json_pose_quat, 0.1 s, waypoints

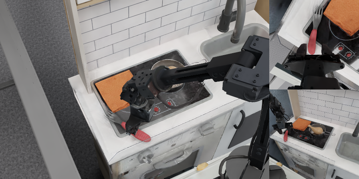R 223 154 46, 0 0 -100, 65 -76 0, 39. Camera -158 331 766, 53 -24 -81, -41 -91 0
{"arm": {"position": [0.223, 0.154, 0.046], "rotation": [0.001, -0.939, -0.344, 0.001], "gripper": 0.039}}

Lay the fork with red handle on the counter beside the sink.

{"arm": {"position": [0.220, 0.159, 0.041], "rotation": [0.001, -0.941, -0.339, 0.001], "gripper": 0.038}}
